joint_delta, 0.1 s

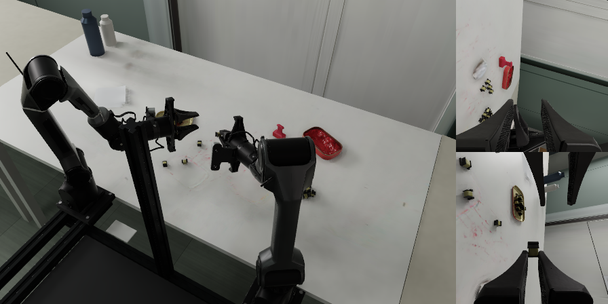R joints 35 101 -37 -34 -46 -58, 308 18 138, 50 82 -30, 36 11 92, 12. L joints -35 84 -11 0 -59 -106, 290 111 170, 83 -53 -17, 25 9 96, 33. Camera -400 -388 925, 60 33 -72, 49 -87 0

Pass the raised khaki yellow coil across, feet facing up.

R435506514460405469493 L415568429492506506501
